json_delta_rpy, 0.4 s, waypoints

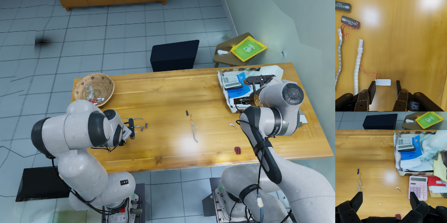R 351 -356 396, 48 1 -88, 1 -100 -1, 89. L 348 306 24, 1 0 -100, -100 -9 -1, 43. Camera -130 39 1227, 48 -2 -88, -7 -100 -2

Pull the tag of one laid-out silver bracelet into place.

{"left": {"position": {"x": 6.5, "y": 0.4, "z": -11.5}, "rotation": {"roll": 0.3, "pitch": 0.5, "yaw": -0.7}}}
